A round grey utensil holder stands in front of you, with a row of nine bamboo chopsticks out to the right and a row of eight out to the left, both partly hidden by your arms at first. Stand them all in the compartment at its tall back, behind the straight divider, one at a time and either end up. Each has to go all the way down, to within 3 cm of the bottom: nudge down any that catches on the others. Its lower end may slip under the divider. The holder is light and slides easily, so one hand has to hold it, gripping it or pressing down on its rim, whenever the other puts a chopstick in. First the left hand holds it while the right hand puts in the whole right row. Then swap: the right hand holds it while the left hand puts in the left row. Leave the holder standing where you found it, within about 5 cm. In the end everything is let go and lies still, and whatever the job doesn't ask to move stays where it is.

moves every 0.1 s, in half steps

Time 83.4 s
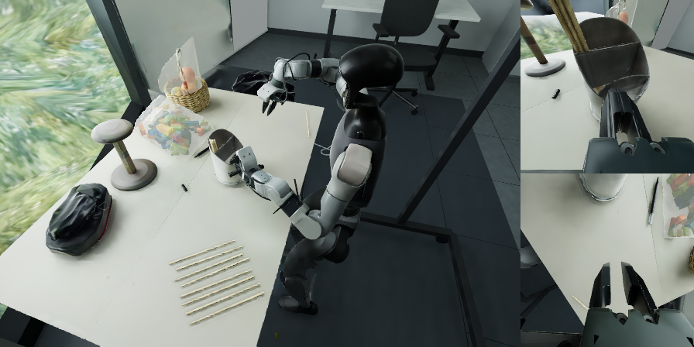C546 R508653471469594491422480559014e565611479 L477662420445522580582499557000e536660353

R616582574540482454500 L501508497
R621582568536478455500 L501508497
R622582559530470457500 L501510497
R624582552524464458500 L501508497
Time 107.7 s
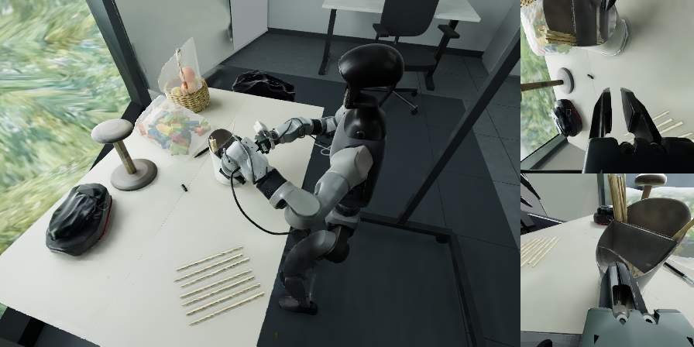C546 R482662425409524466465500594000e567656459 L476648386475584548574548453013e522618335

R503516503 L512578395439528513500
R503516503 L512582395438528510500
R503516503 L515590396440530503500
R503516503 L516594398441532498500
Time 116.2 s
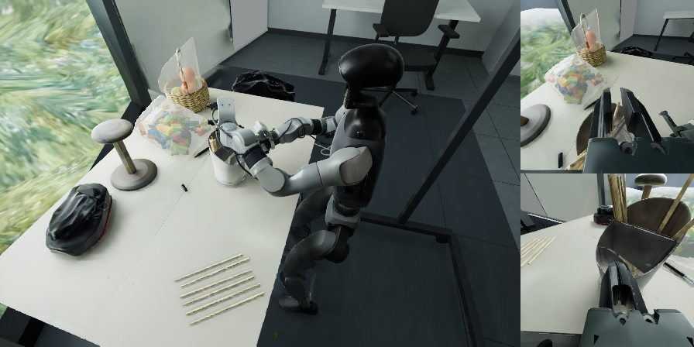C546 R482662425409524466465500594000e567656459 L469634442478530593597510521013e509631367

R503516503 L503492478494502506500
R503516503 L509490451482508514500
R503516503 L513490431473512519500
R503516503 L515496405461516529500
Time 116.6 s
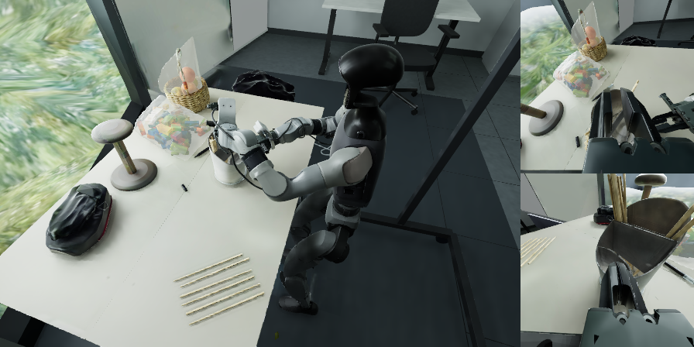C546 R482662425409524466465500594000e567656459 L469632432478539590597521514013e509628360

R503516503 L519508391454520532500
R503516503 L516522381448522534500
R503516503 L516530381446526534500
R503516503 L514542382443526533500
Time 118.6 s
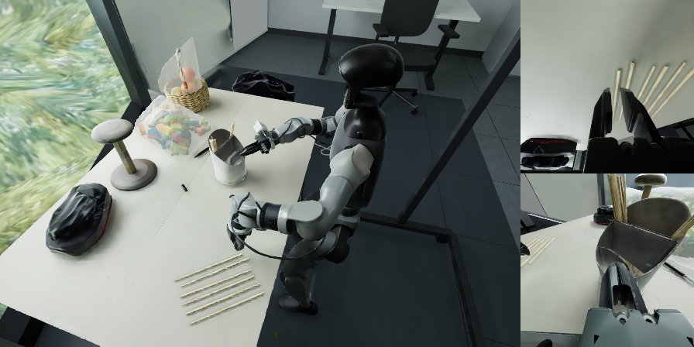C546 R482662425409524466465500594000e567656459 L483683347487599492539498408013e526622332

R503516503 L506510486
R503516503 L505506488
R503516503 L503504491
R503516503 L503504491
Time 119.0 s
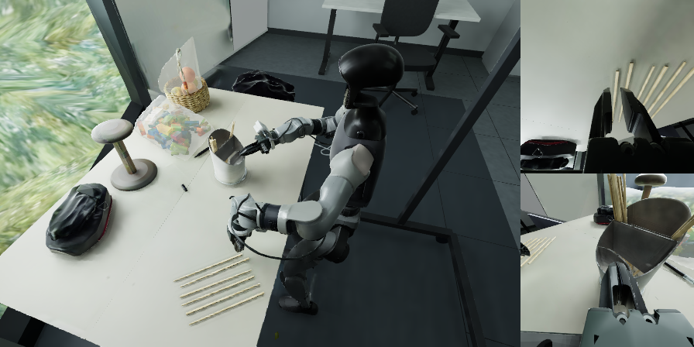C546 R482662425409524466465500594000e567656459 L483683347487599491539497408013e526622332

R503516503 L503504491
R503516503 L501502491
R503516503 L499500496
R503516503
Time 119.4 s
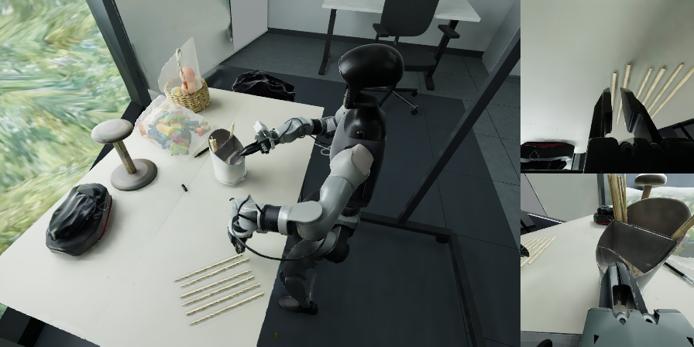C546 R482662425409524466465500594000e567656459 L484684346488599491540496408013e526622331

R503516503
R503516503
R503516503
R503516503 L501492497
R503516503 L499486498500498500500
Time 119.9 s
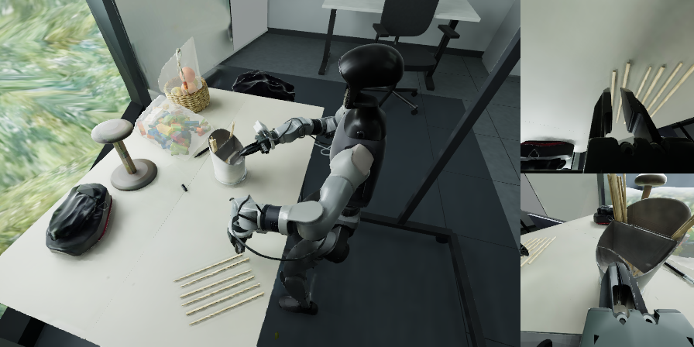C546 R482662425409524466465500594000e567656459 L484683345488599490540496409013e526622331

R503516503 L500496500
R501516504 L500508506502496499500
R503516503 L500508506
R503516503 L499506504
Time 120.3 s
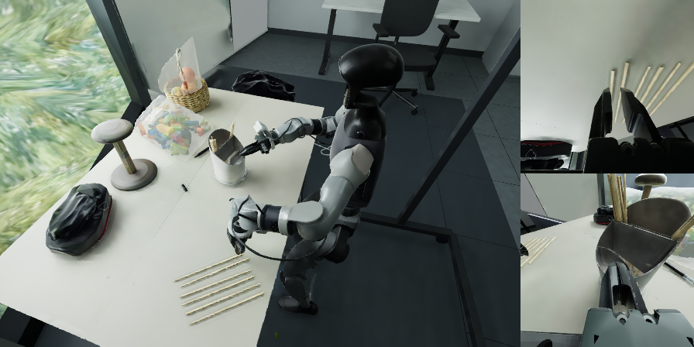C546 R482662425409524466465500594000e567656459 L484683345488599490542496409013e526622331

R503516503 L501502504
R503516503 L501502504
R503516503 L501502504
R503516503
R503516503
R503516503
R503516503 L501512504
R503516503 L501524504
R503516503 L501530502
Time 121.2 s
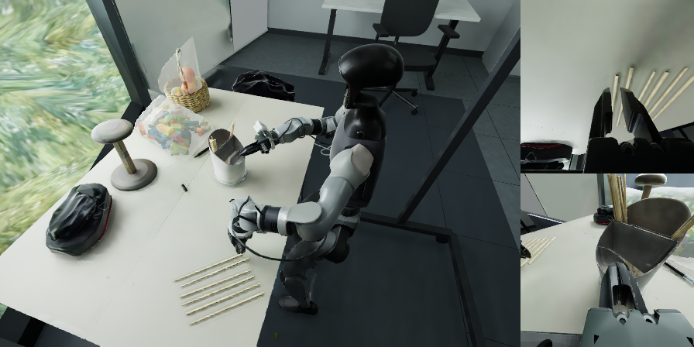C546 R482662425409524466465500594000e567656459 L484686347489599492542497409013e526624332

R503516503 L499530496
R503516503 L498524494
R503516503 L498520494
R503516503 L500510494498500501486
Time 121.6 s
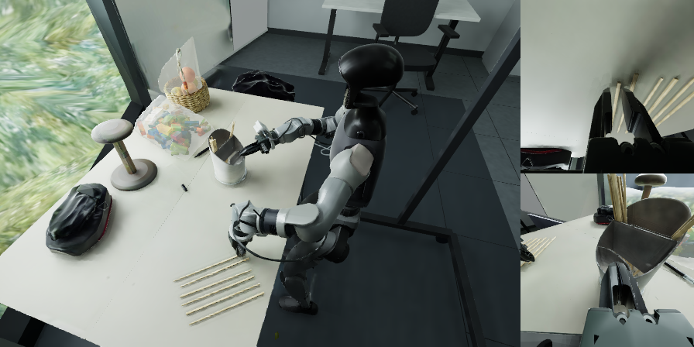C546 R482662425409524466465500594000e567656459 L484690347488599492542498409008e525626332

R501516504 L501504496498500501486
R503516503 L502502493
R503516503 L502502493
R503516503 L501502491
R503516503 L501492497500496500498
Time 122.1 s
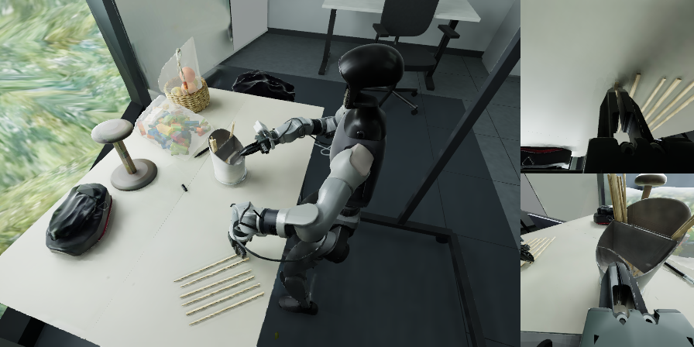C546 R482662425409524466465500594000e567656459 L484690347488599492542498409003e525625332

R503516503 L499480504504492501498
R503516503 L498454526515482501498
R501516504 L495432550525474505498
R503516503 L495406575537466505498
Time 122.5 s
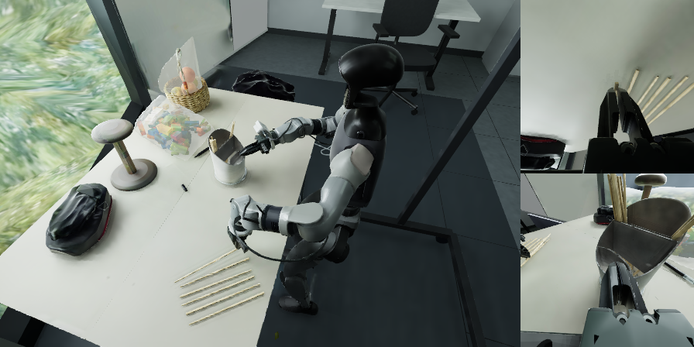C546 R482662425409524466465500594000e567656459 L484682350488599498553505415003e527622331

R503516503 L496392592545462504498
R503516503 L498384604551464502498
R503516503 L500382605555466501498
R503516503 L502380604558468498498
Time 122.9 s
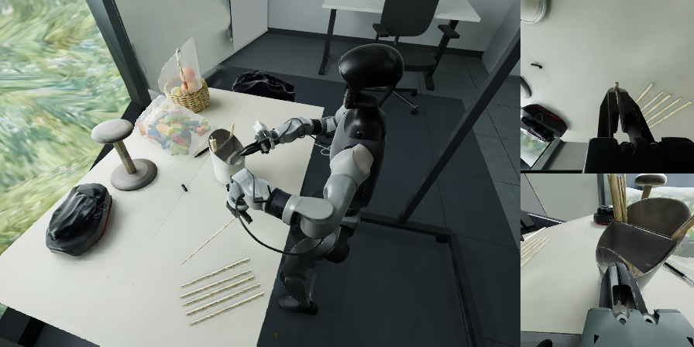C546 R482662425409524466465500594000e567656459 L483663366484596523570527434003e528617330

R503516503 L503380602559470496498
R503516503 L502382602561472493498
R503516503 L502382598562474490498
R503516503 L502384598565476485498
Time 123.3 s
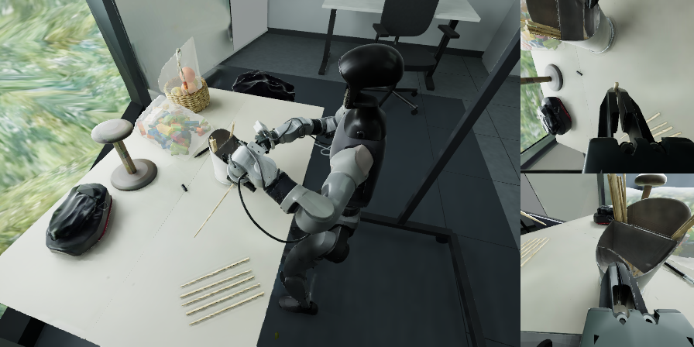C546 R482662425409524466465500594000e567656459 L483643383481583552582543461003e526615331

R503516503 L501384594564478484498
R503516503 L498386593565480479498
R503516503 L497386589564480477498
R503516503 L492388585565480473498
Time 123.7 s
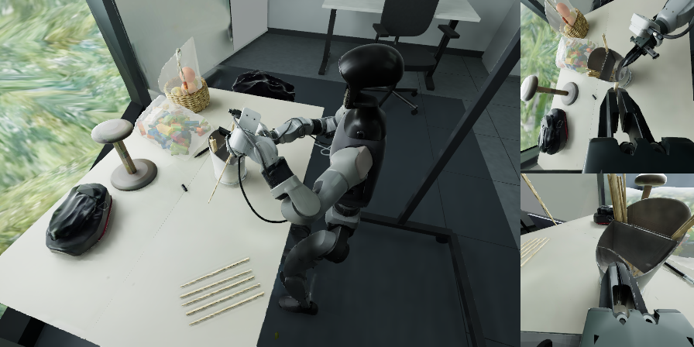C546 R482662425409524466465500594000e567656459 L482624401483560578590542488003e520616337

R503516503 L487388582564480469498
R503516503 L480392582562480465498
R503516503 L476394581560480464498
R503516503 L461408582554482466498
